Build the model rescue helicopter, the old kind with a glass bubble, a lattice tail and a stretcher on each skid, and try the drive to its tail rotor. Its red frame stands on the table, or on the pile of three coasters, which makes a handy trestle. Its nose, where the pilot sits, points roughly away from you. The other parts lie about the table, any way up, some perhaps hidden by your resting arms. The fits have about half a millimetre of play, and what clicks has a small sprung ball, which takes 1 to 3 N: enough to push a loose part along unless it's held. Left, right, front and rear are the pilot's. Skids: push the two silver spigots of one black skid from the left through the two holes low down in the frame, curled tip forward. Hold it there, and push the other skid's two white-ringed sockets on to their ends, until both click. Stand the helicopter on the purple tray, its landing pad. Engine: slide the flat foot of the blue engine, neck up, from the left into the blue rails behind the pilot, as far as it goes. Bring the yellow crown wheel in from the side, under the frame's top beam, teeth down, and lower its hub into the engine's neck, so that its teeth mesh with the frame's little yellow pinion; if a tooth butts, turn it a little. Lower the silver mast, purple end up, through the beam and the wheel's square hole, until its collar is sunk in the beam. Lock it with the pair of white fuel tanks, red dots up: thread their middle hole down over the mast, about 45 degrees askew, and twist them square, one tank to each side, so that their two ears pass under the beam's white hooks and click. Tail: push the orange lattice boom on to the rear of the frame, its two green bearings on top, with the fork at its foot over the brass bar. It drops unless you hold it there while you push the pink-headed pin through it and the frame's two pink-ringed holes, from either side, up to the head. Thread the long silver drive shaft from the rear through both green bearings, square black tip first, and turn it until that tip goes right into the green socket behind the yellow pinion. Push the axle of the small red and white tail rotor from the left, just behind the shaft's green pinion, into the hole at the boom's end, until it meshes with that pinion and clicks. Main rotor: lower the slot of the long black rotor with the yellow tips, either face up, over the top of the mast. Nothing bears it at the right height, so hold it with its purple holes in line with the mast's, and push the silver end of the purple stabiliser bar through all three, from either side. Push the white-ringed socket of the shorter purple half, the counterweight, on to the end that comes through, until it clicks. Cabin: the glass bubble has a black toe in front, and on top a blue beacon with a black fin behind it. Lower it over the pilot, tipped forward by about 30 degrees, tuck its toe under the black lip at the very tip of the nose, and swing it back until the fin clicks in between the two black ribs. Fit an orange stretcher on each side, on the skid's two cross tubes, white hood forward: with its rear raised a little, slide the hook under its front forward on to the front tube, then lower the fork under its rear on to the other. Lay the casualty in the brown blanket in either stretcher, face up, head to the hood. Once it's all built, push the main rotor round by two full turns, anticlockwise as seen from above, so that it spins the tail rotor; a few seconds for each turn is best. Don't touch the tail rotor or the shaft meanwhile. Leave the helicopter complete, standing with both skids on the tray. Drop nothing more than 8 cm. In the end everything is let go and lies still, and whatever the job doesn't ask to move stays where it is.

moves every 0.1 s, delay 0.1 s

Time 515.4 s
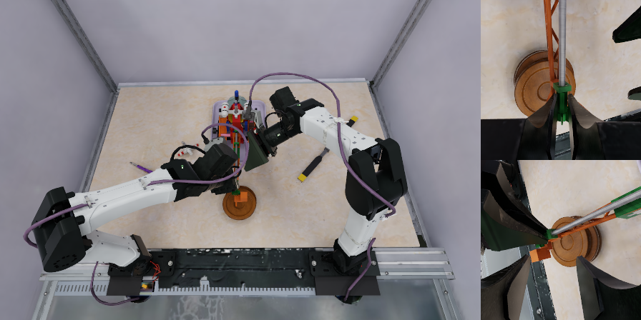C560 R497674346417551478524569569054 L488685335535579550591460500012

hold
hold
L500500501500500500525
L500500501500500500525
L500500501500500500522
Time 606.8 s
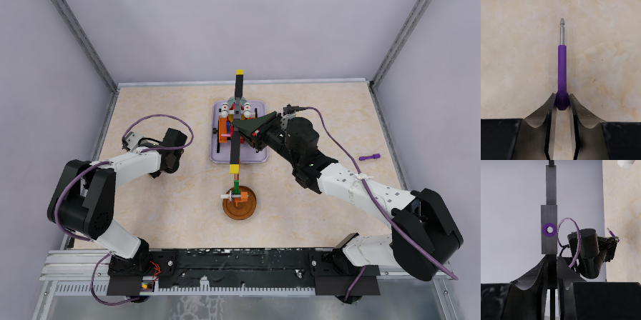C560 R489644364432508573505600494010 L407701359424554537546503589014

R497491550508509505491 L504480502492506495490
R498490548507509505491 L504478503492507494490
R497492548507509504491 L506473503488511492490
R497494548506508504491 L507469502483514491490
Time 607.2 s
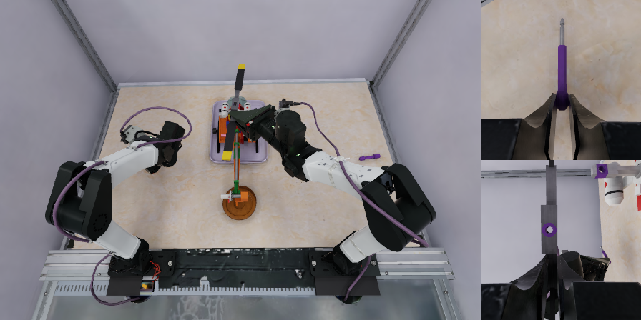C560 R487650378438507578504600495010 L407696360427559535550511586014

R498495544506507504491 L509465503481517490490
R500498538506506504491 L511465503479520489490
R502500525505504504491 L513469500478523489490
R503500517505503504491 L514471499478524489490
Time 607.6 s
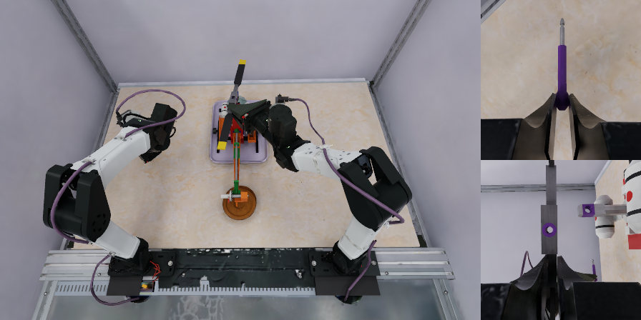C560 R485655387442506581503600495010 L409686363435568534560518578014

R503494512506502503491 L515475500479526489490
R504490510505502503491 L516479501479527489490
R504490509504502503491 L517483502480528489490
R505492508503502502491 L518484504481528489490
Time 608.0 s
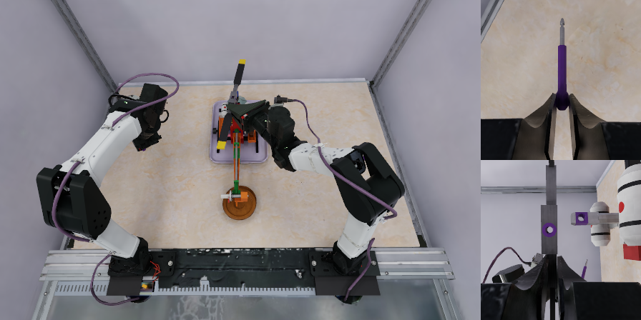C560 R485656389442503581501600498010 L412676366450580533578525557014

R505493508503502502491 L519483505484529489490
R505495508502502501491 L519483506485530488490
R504496508 L520484507487531488490
R502496506 L520485508488531488490
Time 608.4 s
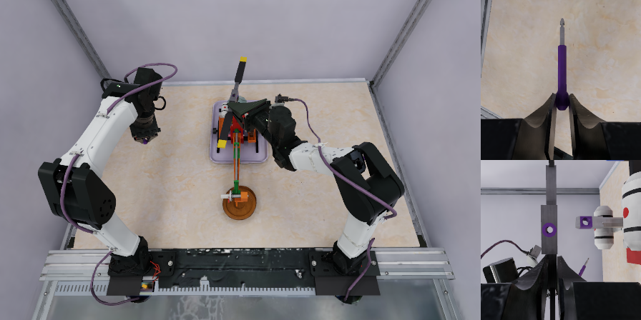C560 R486655390443501582501600499010 L415671368463587532590525536014

R500495503 L522486509490531487490
R499493502 L522486509492532487490
R499495501 L522487509493532487490
R499496500 L523487510495532487490
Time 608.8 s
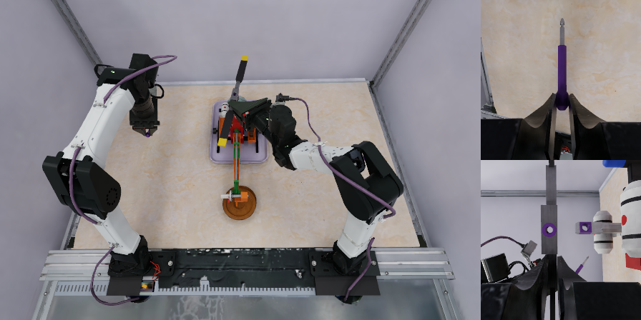C560 R486655391443501582500600499010 L420666372478593530598519510014

L524487511496533487490
L524488512498533486490
L524488512499533486490
L524488513500533486490
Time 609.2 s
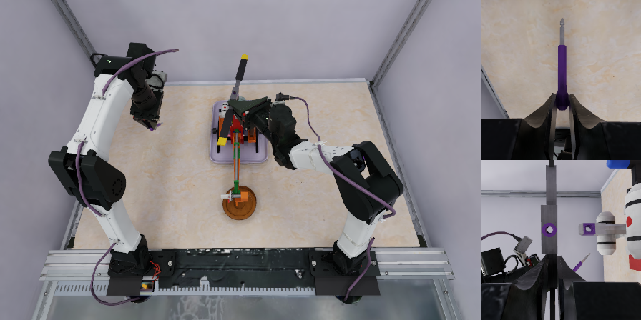C560 R486654391443500582500600500010 L424663375494595529598511483014

L525489513502533486490
L525490513504533486490
L525490512507532486490
L525489514510532485490
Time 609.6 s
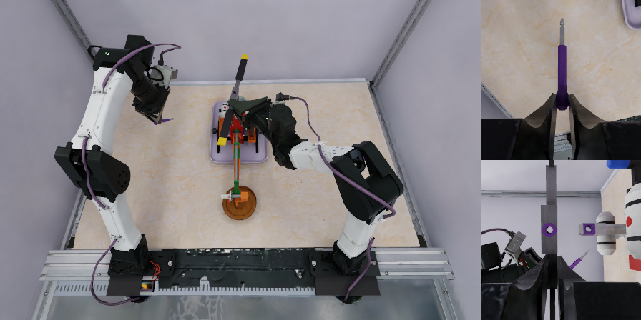C560 R486654391444500583500600500010 L429661379510596528590503457014

L526488516512532485490
L526487520514532485490
L527487523516532485490
L528487525517532484490
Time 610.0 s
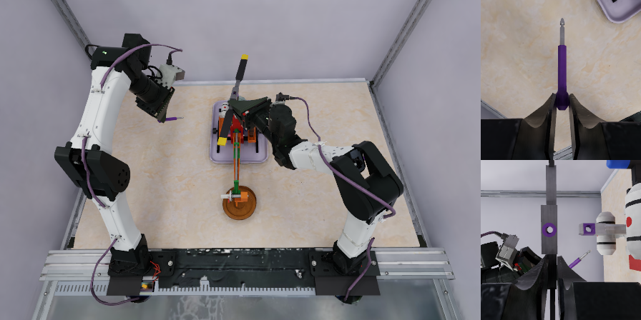C560 R486654391444500583500600500010 L433660380525593527577498436014

L528488525517532484490
L529487526518532484490
L529487526517532483490
L530487524517532482490
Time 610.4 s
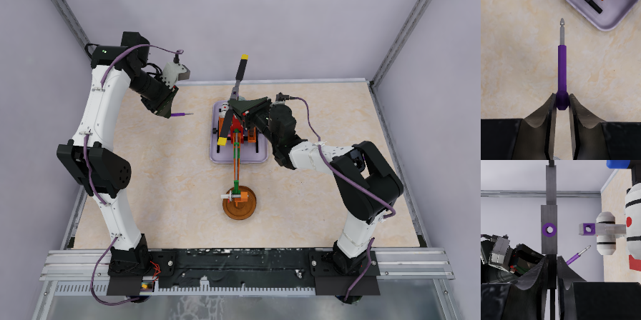C560 R486654391444500583500600500010 L437659385539588526558499418014

L529487522517532482490
L529489517515531482490
L528489514517530482490
L528488513519529481490
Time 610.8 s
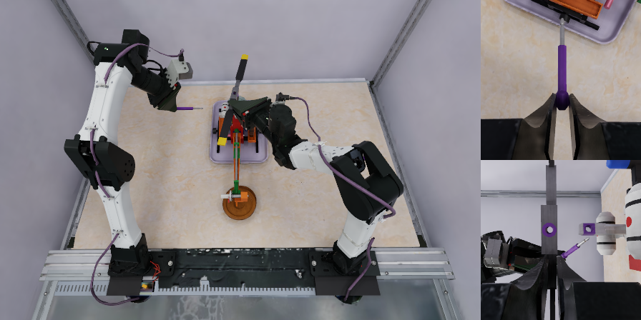C560 R486654391444500583500600500010 L442659391554581524536504407014

L527488511521528480490
L526488513523527480490
L526487514525526479490
L525482515528525479490
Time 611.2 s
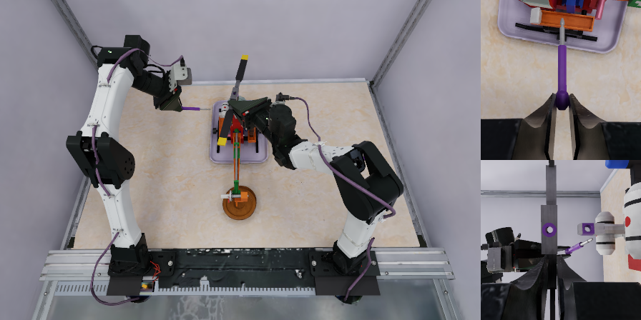C560 R486654391444501583500600499010 L445663393566573518515510402014

L525479514530524479490
L524475513532523478490
L523472512533522478490
L522469512535522478490
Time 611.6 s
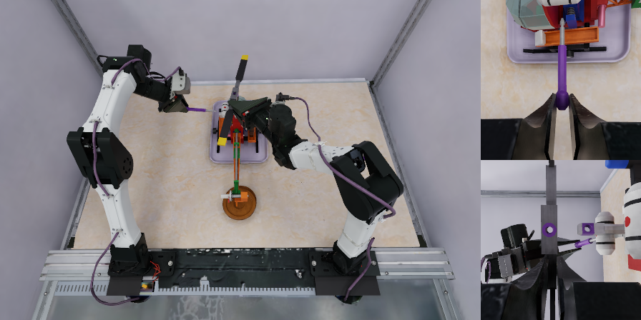C560 R486654391444501583500600499010 L449668396577562515499524403014

L521467510530517481490
L520468508523513484490
L518469505518510486490
L518471503514508488490
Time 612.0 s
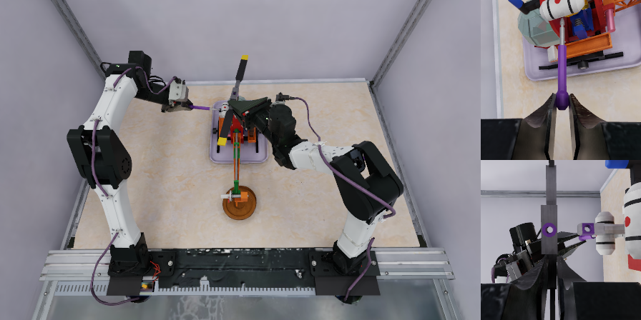C560 R486654391444501583500600499010 L452669399583553515490540409014

L517475503512507489490
L517478502510506489490
L515479501508506489490
L515480499507506490490
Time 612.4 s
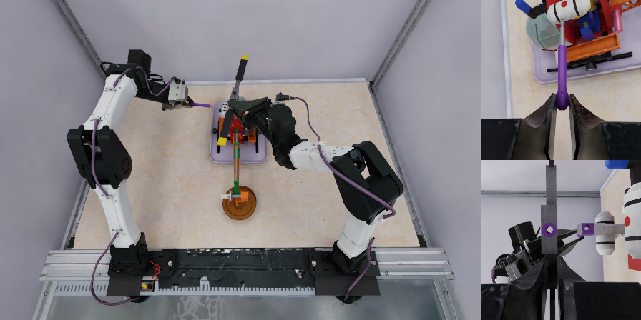C560 R486654391444501583500600499010 L452667401584551516490545411014

L514480497506506490490
L514480497506506490490
L514480497506505490490
L514480497506505490490
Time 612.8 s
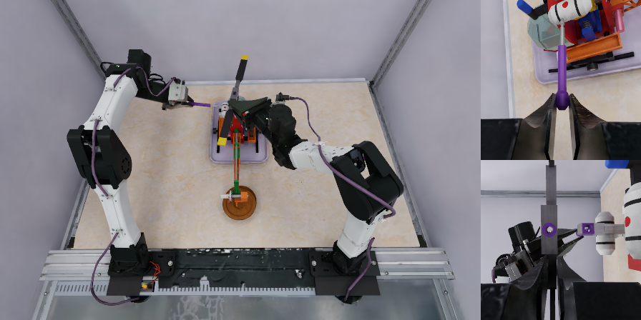C560 R486654391444501583500600499010 L452667401585551516489546412014

L513482497505505490490
L512483496504504492490
L509485496503504494490
L506488496502502496490
